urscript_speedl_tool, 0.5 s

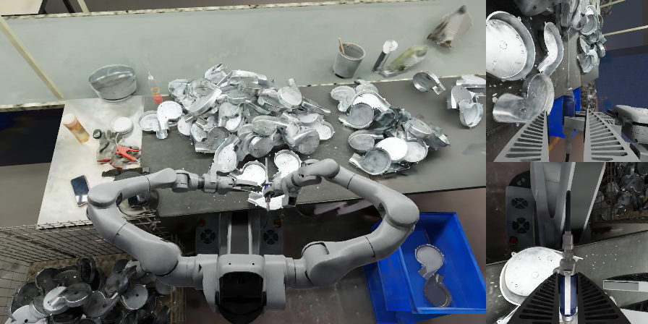R 148 1253 493, -39 92 10, -92 -39 0, 28. L 66 1227 522, 91 41 10, 41 -91 -1, 59. Camera 1402, 2 88 47, 100 -2 0

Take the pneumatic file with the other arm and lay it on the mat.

speedl(in_tool([0.017, 0.035, 0.007, -0.06, 0.01, -0.04]), a=5) # right
rq_move(255) # right
speedl(in_tool([0.000, 0.000, 0.000, 0.00, 0.00, 0.00]), a=5) # left
rq_move(127) # left
